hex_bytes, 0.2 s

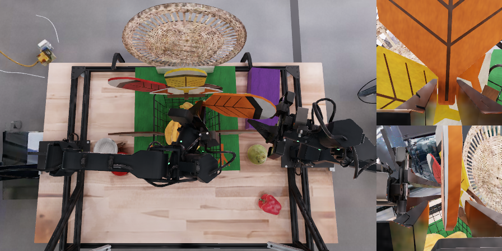R 174 554 102, -94 3 34, 34 23 91, 31. L 38 588 133, 34 24 91, 41 83 -37, 16. Camera 920, 1 99 13, 100 -1 0

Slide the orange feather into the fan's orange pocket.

7E280281B8008008009A3800800800800800800FFF
